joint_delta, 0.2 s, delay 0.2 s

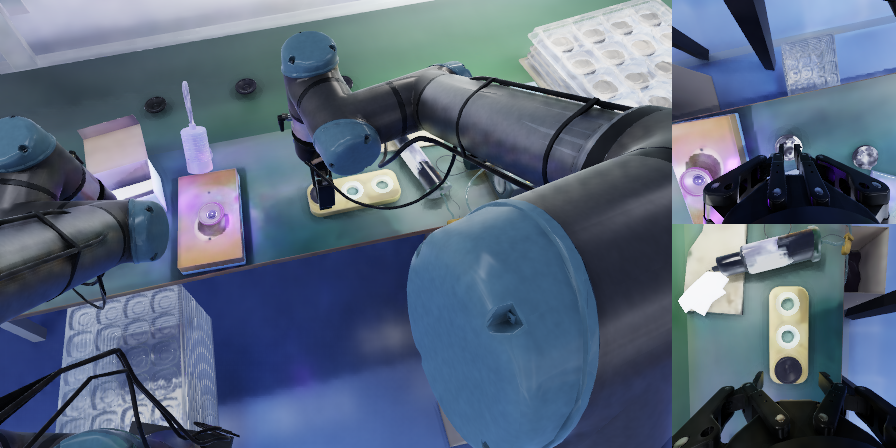R joints 120 -56 87 -122 -89 -80, 518 151 46, -1 2 -100, -94 -33 0, 87. L joints 98 -88 138 -147 -90 -1, 377 486 40, 12 2 -99, -14 99 0, 20. Camera 40 29 751, 49 10 -86, 13 -99 -4

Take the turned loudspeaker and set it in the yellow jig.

R493457551456574517501 L532477473564430534480
